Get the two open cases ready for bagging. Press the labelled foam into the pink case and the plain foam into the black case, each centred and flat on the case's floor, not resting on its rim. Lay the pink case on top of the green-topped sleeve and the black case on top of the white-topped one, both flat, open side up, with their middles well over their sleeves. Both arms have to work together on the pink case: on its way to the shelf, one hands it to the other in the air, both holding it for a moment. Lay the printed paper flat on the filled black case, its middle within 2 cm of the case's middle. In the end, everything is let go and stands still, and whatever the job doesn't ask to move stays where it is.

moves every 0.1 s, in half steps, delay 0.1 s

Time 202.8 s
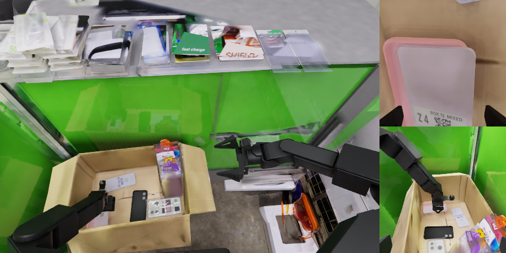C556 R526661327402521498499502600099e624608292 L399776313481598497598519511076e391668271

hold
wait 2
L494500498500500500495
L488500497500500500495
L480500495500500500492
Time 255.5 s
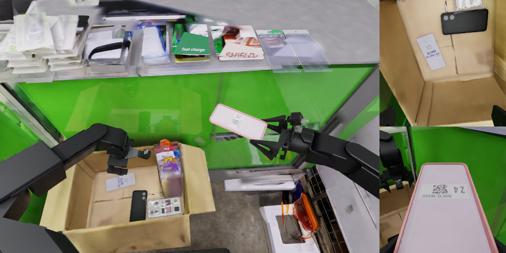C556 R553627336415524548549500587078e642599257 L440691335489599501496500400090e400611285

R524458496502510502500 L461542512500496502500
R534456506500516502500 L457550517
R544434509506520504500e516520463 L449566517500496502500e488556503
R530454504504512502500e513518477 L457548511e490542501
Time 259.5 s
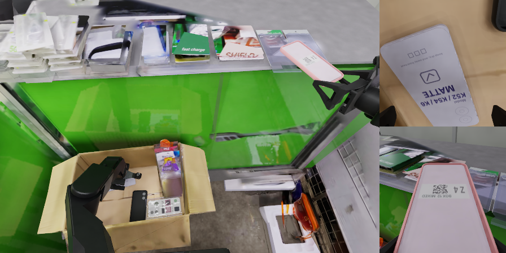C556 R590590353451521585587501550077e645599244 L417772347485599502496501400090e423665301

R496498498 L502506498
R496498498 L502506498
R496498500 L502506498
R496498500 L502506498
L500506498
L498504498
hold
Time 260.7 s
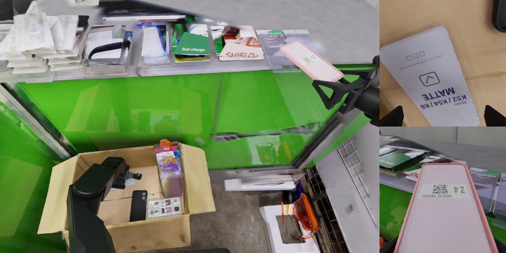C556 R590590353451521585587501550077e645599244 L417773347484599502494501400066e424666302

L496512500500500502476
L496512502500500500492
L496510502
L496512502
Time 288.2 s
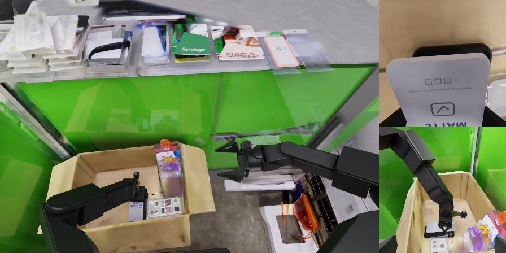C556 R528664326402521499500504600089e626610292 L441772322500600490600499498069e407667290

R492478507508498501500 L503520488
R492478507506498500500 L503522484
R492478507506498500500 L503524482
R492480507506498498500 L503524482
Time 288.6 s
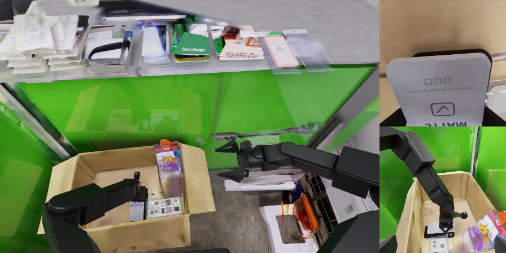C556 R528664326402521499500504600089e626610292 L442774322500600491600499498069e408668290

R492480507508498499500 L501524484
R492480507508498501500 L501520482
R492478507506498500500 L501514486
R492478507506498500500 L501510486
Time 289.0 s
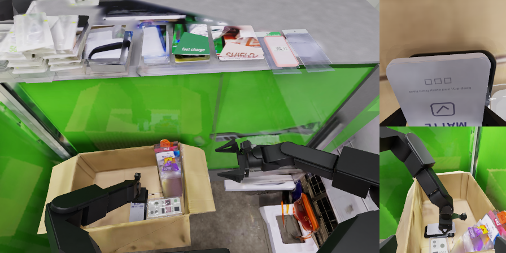C556 R528664326402521499500504600089e626610292 L442776322500600491600500498069e409669290

R492478507506498500500 L501508486
R492480507508498501500 L503508486
R492480507508498499500 L503508486
R492480507506498498500 L503508486
R492478507506498500500 L503508486
R492478507508498501500 L503508486
R492480507508498501500 L503508488
R492478507506498500500 L502504494
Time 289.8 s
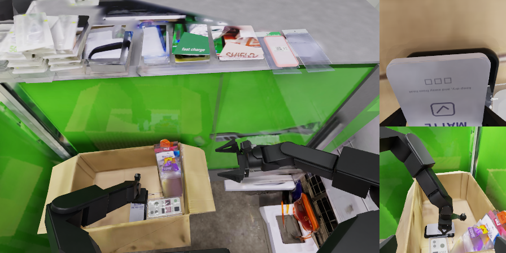C556 R528664326402520499500504600089e626610292 L442777321500599490600500499069e409670290

R492480507506498498500
R492480507506498498500
R492478507508498501500
R492478507508498501500
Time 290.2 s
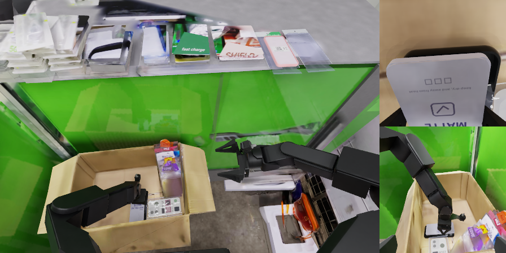C556 R528664326402521499500504600089e626610292 L442778320500599490600499498069e409670290

R492478507506498500500
R492478505506498500500
R492480507506498498500
R492478507506498500500
R492480507508498501500
R492480507508498499500
R492478505506498500500
R492478505506498500500
R492478507506498500500
R492480505506498500500
R492480507508498499500 L500494498
R492480505506498498500 L500488496
R492478505506498500500 L500482496
R492478505508498501500 L502478496
R492478505508498501500 L504482498
R492478505506498500500 L496486500
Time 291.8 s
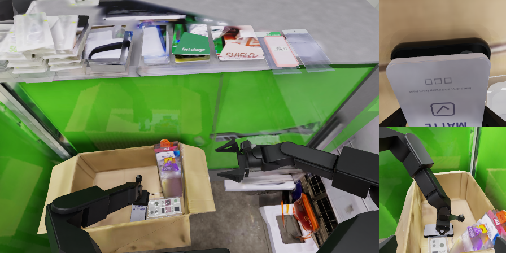C556 R528664326402521499500504600089e626610292 L444777319501599489600499497069e409670290

R492478505506498500500 L490494503
R492478505506498500500 L488500505
R492478503506498500500 L488500503
R492478503506496500500 L490504505
R492478503506496500500 L488506507
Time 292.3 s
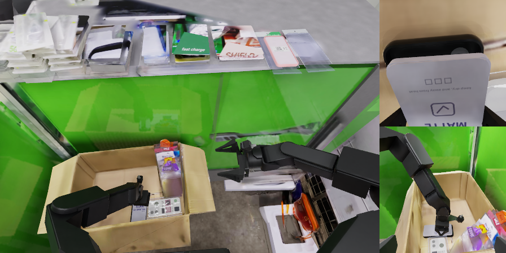C556 R528664326402521499500504600089e626610292 L445777318502599489600498497069e409670290

R492478507508498501500 L484506507
R491480509508498501500 L484504501
R492478507506498500500 L488500501
R492480507506498498500 L490500501
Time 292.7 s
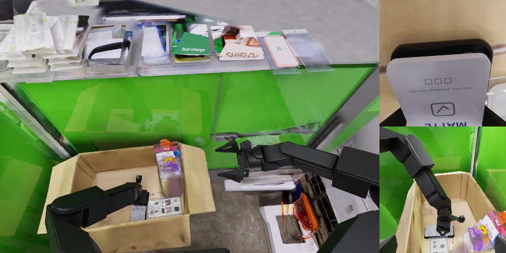C556 R528664326402520499500504600089e626610292 L443778319501599489600499498069e409670290

R492480507506498498500 L490500501
R492478507508498501500 L490500501
R492478507508498501500 L490500501
R492478507506498500500 L490500501
R492478507506498500500 L490500501
R492480507508498499500 L494500502
R492480507508498499500 L496500502
R492478507506498500500
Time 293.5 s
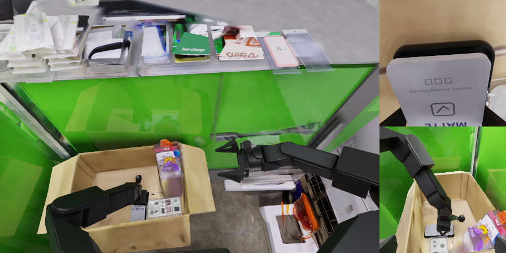C556 R528664326402521499500504600089e626610292 L443778319501599489600499498069e409670290

R492478507506498500500
R492478507506498500500
R492478507508498501500
R492480507508498499500
R492478507506498500500
R492478507506498500500
R492480507506498498500
R492480507508498501500
R492478507508498501500
R492478507506498500500
R492478507506498500500
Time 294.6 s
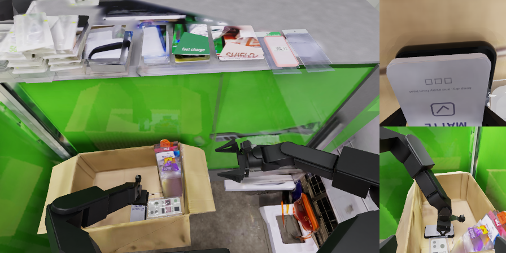C556 R528664326402521499500504600089e626610292 L443778319501599489600499498069e409670290

R492480507506498498500
R492480507508498499500
R492478507508498501500
R492478507506498500500
R492478507506498500500
R492478507508498501500 L500498500500502500514
R492480507508498501500 L500498500500502500512
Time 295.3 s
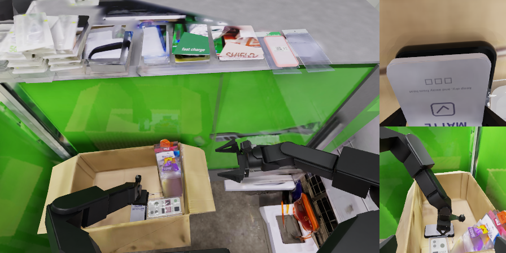C556 R528664326402521499500504600089e626610292 L443778319501599489600499498070e409670290

R492478507506498500500 L500498500500500500508
R492480507506498498500
R492480507506498498500
R492478507508498501500
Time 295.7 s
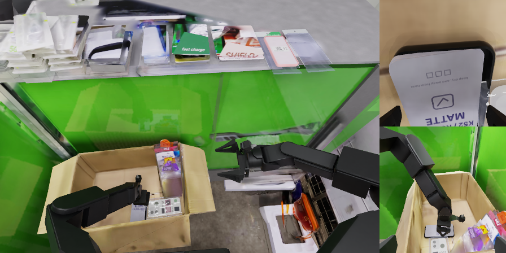C556 R528664326402521499500504600089e626610292 L443778319501599489600499498079e409670290

R492478507508498501500 L508498501500500496500
R492478507506498500500 L516498501501500492500
R492478507506498500500 L516498497500500494500
R492480507506498500500 L516500493
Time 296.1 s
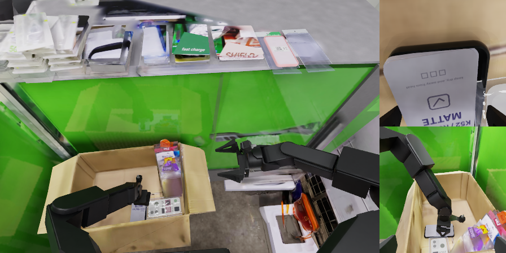C556 R528664326402521499500504600089e626610292 L444778319503599490600497497079e409670290

R492480507508498499500 L521500491
R492480507508498499500 L523500487
R492478507506498500500 L521500485
R492478507506498500500 L521500485
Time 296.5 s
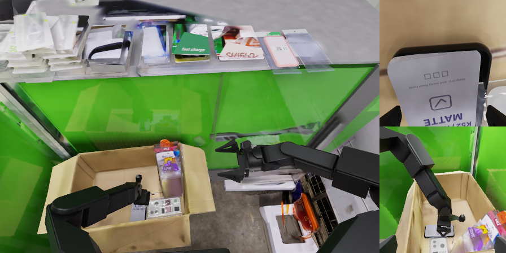C556 R528664326402521499500504600089e626610292 L444777319502600490600498498079e409670289

R492478507506498500500 L511488487500500496500
R492478507508498501500 L505474484504498498500
R492480507508498499500 L505474482506496498500
R492478507506498500500 L499482480508494499500
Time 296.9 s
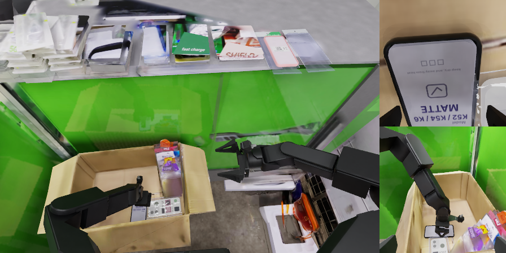C556 R528664326402521499500504600089e626610292 L445776318501600492600499499079e408670289

R492478507506498500500 L501488482508494499500
R492478507508498501500 L507490482
R492480507508498501500 L508496476502496498500
R492478507506498500500 L503496478506496500500
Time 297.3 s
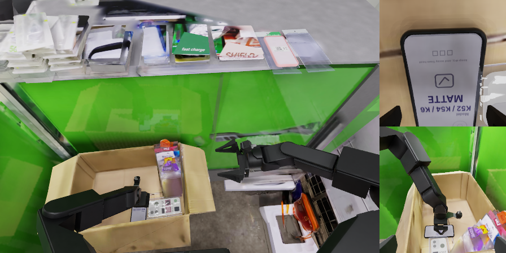C556 R528664326402521499500504600089e626610292 L443773317500600498600500502079e404669286

R492480507506498498500 L505498478
R492480507506498498500 L505498482
R492478507508498501500 L505498490
R492478507508498501500 L504498492
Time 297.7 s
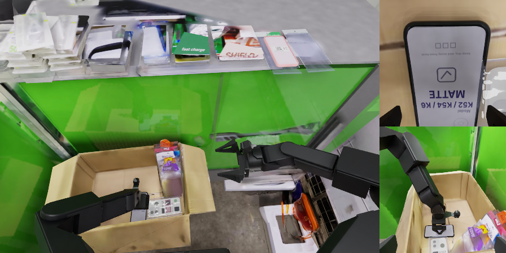C556 R528664326402521499500504600089e626610292 L443773315499600501600501504079e403669285

R492478507506498500500 L504498492
R492478507506498500500 L504498492
R492478507506498500500 L504498492
R492480507508498499500 L504498492
R492480507508498499500 L503500492
R492478507506498500500 L500500494
R492478507506498500500
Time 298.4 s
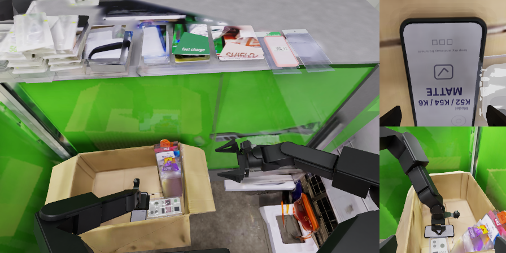C556 R528664326402521499500504600089e626610292 L444773315500600500600500504079e403669285

R492478507506498500500
R492478507508498501500
R492480507508498499500
R492478507506498500500
R492478507506498500500
R492480507508498501500
R492480507508498501500
R492478507506498500500
R492480507506498498500
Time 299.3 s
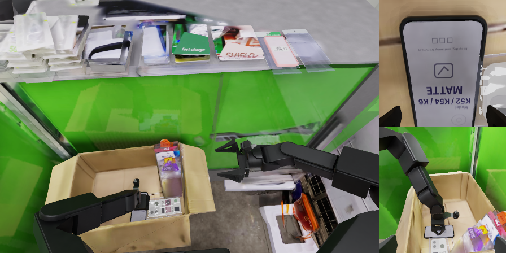C556 R528664326402520499500504600089e626610292 L444773314500600500600500504079e403669285

R492480507506498498500
R492478507508498501500
R492478507508498501500
R492478507506498500500
R492478507506498500500
R492480507506498500500 L500500500500498500460
R492480507506498498500 L500500500500498500460
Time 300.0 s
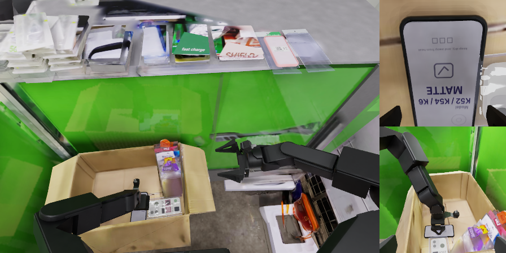C556 R528664326402521499500504600089e626610292 L444773314500600500600500504073e403669284

R492480507508498499500 L502500500500500500469
R492478507508498501500 L500502498498500500489
R492478507506498500500
R492478507506498500500
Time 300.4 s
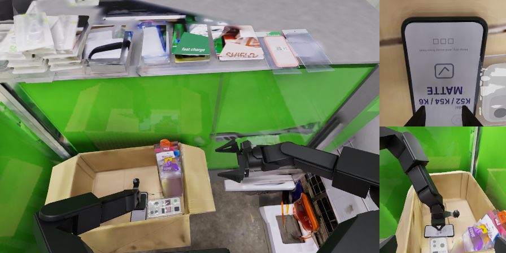C556 R528664326402521499500504600089e626610292 L444773315500600500600500505034e403669284

R492478507508498501500
R492478507508498501500 L502508500
R492478507506498500500 L502512502
R492478507506498500500 L506516500
R492480507506498500500 L502518502
R492480507506498498500 L502520504
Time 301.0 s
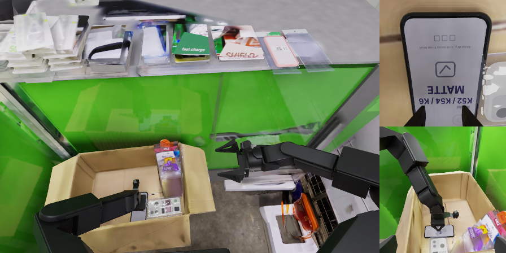C556 R528664326402521499500504600089e626610292 L443774314500600499600500505034e403670284

R492480507508498499500 L506518506
R492478507508498501500 L512520507
R492476507506498500500 L512520507
R492478507506498500500 L508520506
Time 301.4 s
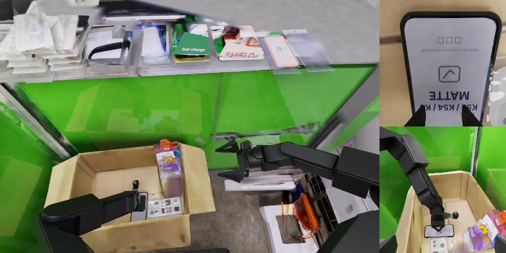C556 R528664326402521499500504600089e626610292 L443777314500600499600500505034e404671284

R492478507508498501500 L508518506
R492478507508498501500 L506520506
R492478507506498500500 L508518506
R492478507506498500500 L500500500
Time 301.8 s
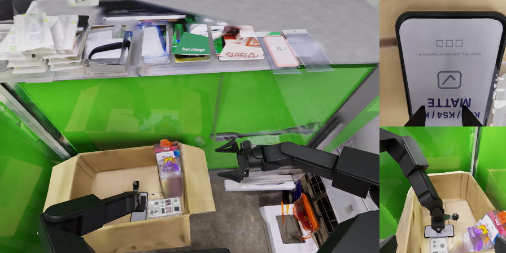C556 R528664326402521499500504600089e626610292 L443779314500600499600500506034e405673284

R492480507506498500500
R492480507506498498500
R492480507508498499500 L508498503
R492478507508498501500 L508496501
R492478507506498500500 L508496503
R492478507506498500500 L508496503
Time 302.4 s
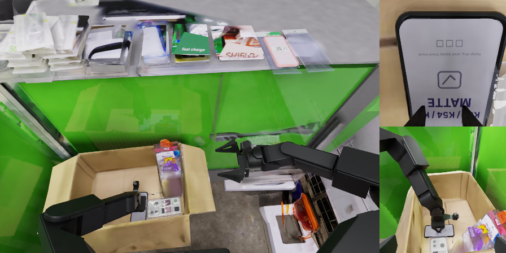C556 R528664326402521499500504600089e626610292 L443779313500600499600500506034e404673284

R492478507508498501500 L506498502
R492478507508498501500 L506498502
R492478507506498500500 L498498502
R492478507506498500500 L490498501
R492480507506498500500 L480498503
R492480507506498498500 L474498504502502500500
R492480507508498499500 L468500504
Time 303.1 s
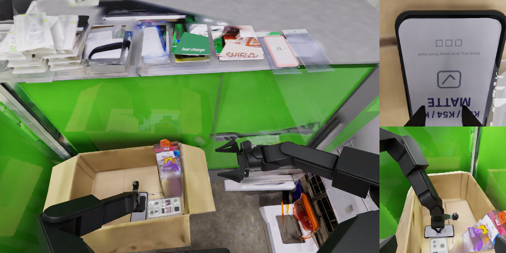C556 R528664326402521499500504600089e626610292 L443779313502600499600498505034e404672284

R492478507508498501500 L464500506
R492478507506498500500 L472500506
R492478507506498500500 L477504509
R492478507508498501500 L487486509
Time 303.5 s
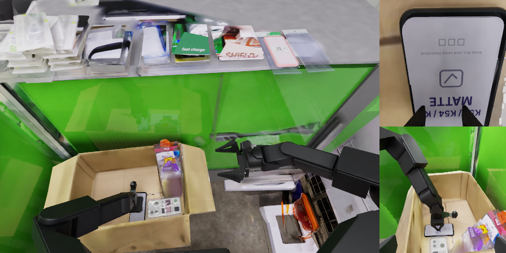C556 R528664326402521499500504600089e626610292 L440778313503600499600497505034e402671282

R492478507508498501500 L495466510
R492478507506498500500 L504450502494502502500
R492478507506498500500 L518436503488504497500
R492480507506498500500 L518466507496504500500
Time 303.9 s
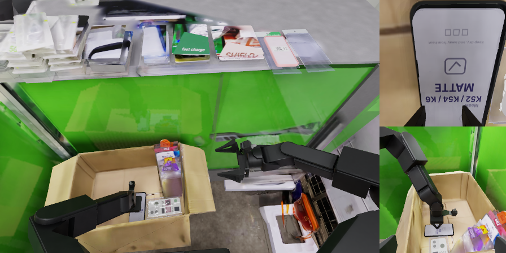C556 R528664326402521499500504600089e626610292 L440771312502600493600498505034e400668282

R492480507506498498500 L512502503
R492480507506498498500 L504522496
R492478507508498501500 L504528492
R492478507508498501500 L503532492
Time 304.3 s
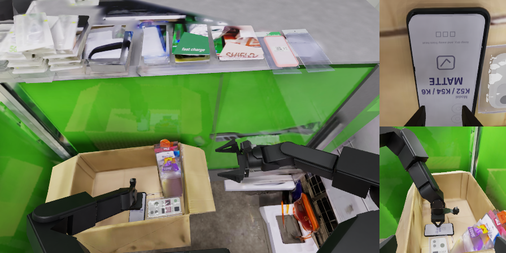C556 R528664326402521499499504600089e626610292 L440771313502600494600498505034e400667283

R492478507506498500500 L506530498498502502500
R492478507506498500500 L510522501
R492480507508498499500 L504516502
R492480507508498499500 L502516500
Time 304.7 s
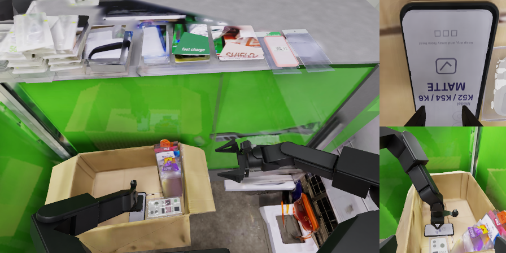C556 R528664326402521499499504600089e626610292 L441774312502600494600498505034e401669283

R492478507506498500500 L502518500
R492478507506498500500 L500500500500500500500
R492478507506498500500 L500500500
R492478507508498501500
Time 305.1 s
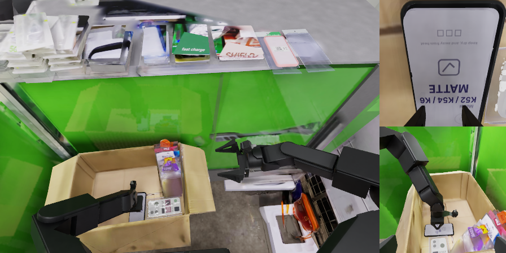C556 R528664326402521499499504600089e626610292 L440775312502600493600498506034e402669283

R492480507508498501500 L506502504
R492478507506498500500 L506502502
R492478507506498500500 L504502502
R492480507506498498500 L504502502
R492480507506498498500 L504502502
R492478507508498501500 L506500502
R492478507508498501500 L504502502
R492478507506498500500 L504500502
R492478507506498500500 L504500502
R492480507508498501500 L504500502
R492480507508498499500 L504500502
R492480507506498500500 L504500502
R492478507506498500500
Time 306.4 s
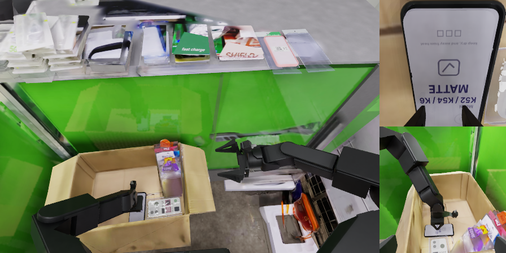C556 R528664326402521499499504600089e626610292 L440775312502600493600498506034e402669283

R492480507506498500500
R492480507506498498500
R492480507506498498500
R492478507508498501500
R492478507508498501500
R492478507506498500500
R492478507506498500500
R492480507508498501500
R492480507508498501500
R492478507506498500500
R492480507506498498500
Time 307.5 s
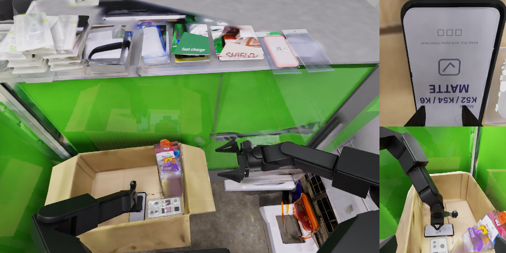C556 R528664326402521499499504600089e626610292 L440775311502600493600498506034e402669283

R492480507506498498500
R492478507508498501500
R492478507508498501500
R492478507506498500500
R492478507506498500500 L500500502500500500540
R492478507506498500500 L500500500500500500540
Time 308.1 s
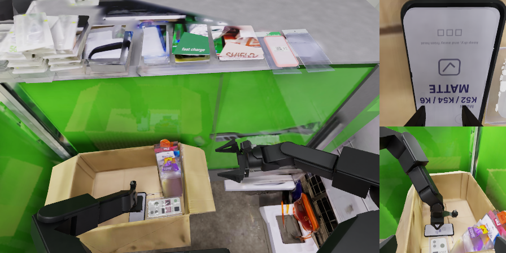C556 R528664326402521499499504600089e626610292 L440775311502600493600498506040e402669283

R492480507506498498500 L500500500500500500540
R492480507508498499500 L500500500500500500523
R492478507508498501500 L500500500500500500512
R492478507506498500500
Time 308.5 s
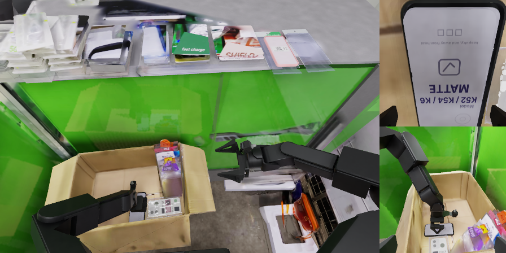C556 R528664326402521499499504600089e626610292 L440775311502600493600498506088e402669283

R492478507506498500500
R492478507508498501500
R492480507508498501500
R492478507506498500500
R492478507506498500500
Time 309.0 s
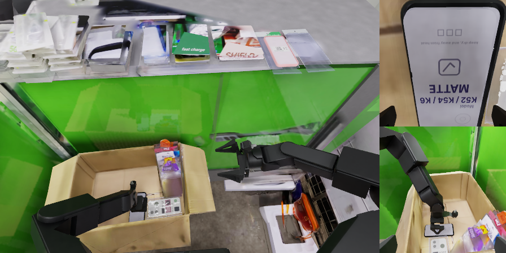C556 R528664326402521499499504600089e626610292 L440775311502600493600498506090e402670283

R492480507506498498500 L506508502
R492480507506498498500 L512514503500500504500
R492480507508498501500 L512512503
R492478507508498501500 L514518501
R492478507506498500500 L502522496
R492478507506498500500 L496522496
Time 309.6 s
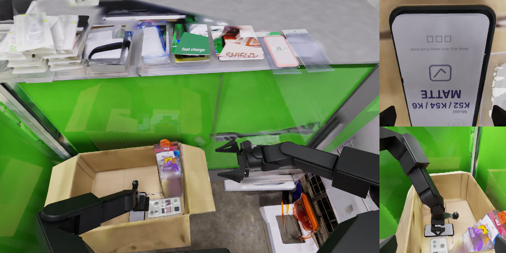C556 R528664326402521499499504600089e626610292 L442777312501600494600500506090e404671285

R492480507506498500500 L502522498
R492480507508498499500 L504522500
R492480507508498499500 L502522498
R492478507506498500500 L502516498
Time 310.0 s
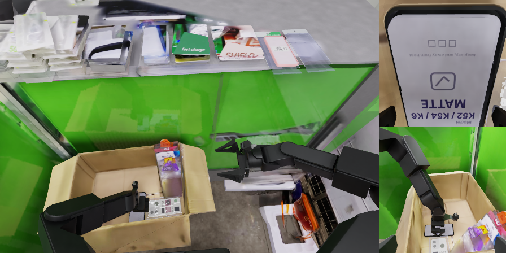C556 R528664326402521499499504600089e626610292 L442780312501600494600500506090e405672285

R492478507506498500500 L500510498
R492478507506498500500 L502506498
R492478507506498500500 L504506498
R492480507508498499500 L504506498
R492480507508498499500 L504506498
R492478507506498500500 L504506498
R492478507506498500500 L504506498
R492478507508498501500 L504506498
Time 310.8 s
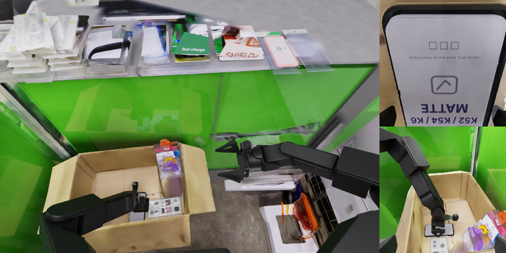C556 R528664326402521499499504600089e626610292 L441781312500600494600500506090e405673285

R492478507508498501500
R492478507506498500500
R492478507506498500500
R492480507506498500500
R492480507508498501500
R492480507508498499500
R492480507506498498500
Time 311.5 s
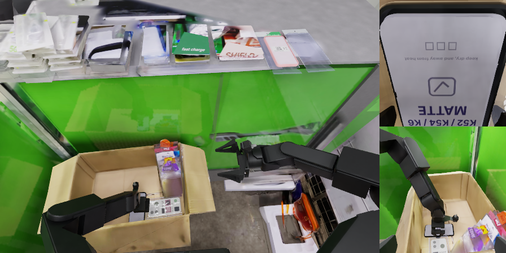C556 R528664326402520499499504600089e626610292 L442781312500600493600500506090e406674285

R492478507506498500500
R492478507506498500500
R492478507508498501500
R492480507508498501500
R492478507506498500500
R492478507506498500500
R492480507506498498500
R492480507508498499500
R492480507508498501500
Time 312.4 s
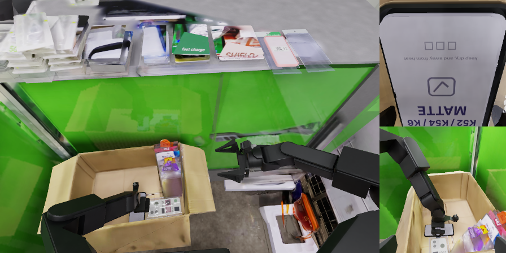C556 R528664326402521499499504600089e626610292 L442781312500600493600500506090e406674285

R492476507506498500500 L500498500500500500494
R492478507506498500500 L500500500500500500494
R492478507508498501500 L500498500500500500488
R492480507506498500500 L500500500500500500488
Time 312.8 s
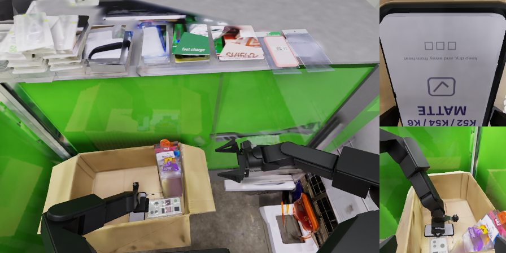C556 R528664326402521499499504600089e626610292 L442781312500600493600500506082e406674285

R492478507506498500500 L500498500500500500488
R492480507508498499500 L500498500500500500488
R492480507508498499500 L500500500500500500494
R492478507506498500500 L500500500500500500494
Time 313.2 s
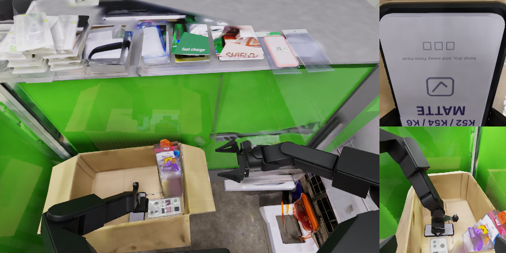C556 R528664326402521499499504600089e626610292 L442781312500600493600500506077e406674285

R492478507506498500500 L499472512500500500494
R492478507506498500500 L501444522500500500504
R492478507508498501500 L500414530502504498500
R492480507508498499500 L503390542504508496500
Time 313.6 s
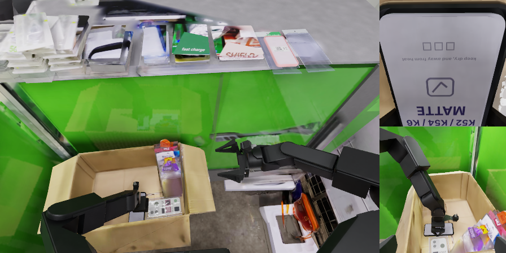C556 R528664326402521499499504600089e626610292 L443777313500600491600500505077e405671286

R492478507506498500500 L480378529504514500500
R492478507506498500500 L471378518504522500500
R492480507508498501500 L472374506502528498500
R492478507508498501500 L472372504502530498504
